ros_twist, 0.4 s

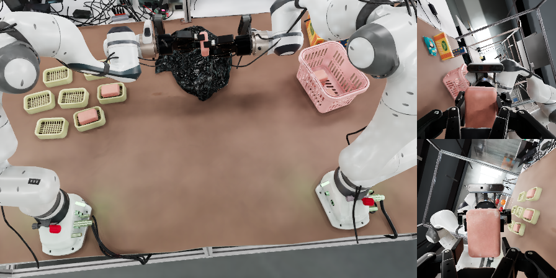R 494 -54 296, -3 100 1, 34 2 -94, 69. L 527 -43 305, 3 -100 0, -34 -1 94, 54. Camera -288 -18 1116, 45 -2 -90, -8 -100 -2

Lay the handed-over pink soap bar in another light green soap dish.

right_twist: {linear: {x: 0.006, y: -0.101, z: 0.000}, angular: {x: -0.03, y: -0.04, z: 0.02}}
right_gripper: {position: 0.068}
left_twist: {linear: {x: -0.001, y: 0.122, z: -0.002}, angular: {x: 0.04, y: -0.01, z: -0.01}}
left_gripper: {position: 0.013}
